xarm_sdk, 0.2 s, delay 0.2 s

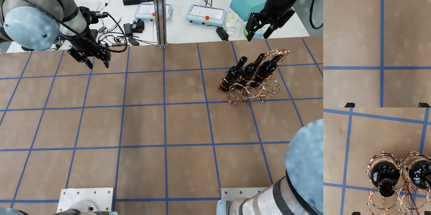R 652 -368 364, -1 0 -100, 14 -99 0, 64. L 578 251 326, 0 0 -100, 1 -100 0, 63. Camera 176 -16 792, 41 4 -91, -1 -100 -5
right.set_servo_cartesian([652.0, -367.6, 363.7, -179.8, 0.3, 8.3])
right.set_gripper_position(617)
left.set_servo_cartesian([578.3, 250.8, 326.2, 179.7, 0.1, 0.3])
left.set_gripper_position(606)

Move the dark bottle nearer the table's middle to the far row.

finish()
